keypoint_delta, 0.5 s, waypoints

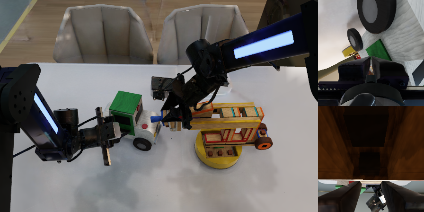R 18 511 399, -60 80 0, 2 1 -100, 31. L -98 609 407, 85 34 39, -20 -48 86, 0. Camera 702, 0 76 64, 100 0 0

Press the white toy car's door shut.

R500500500500498522500499481 L490498472498502502499502502
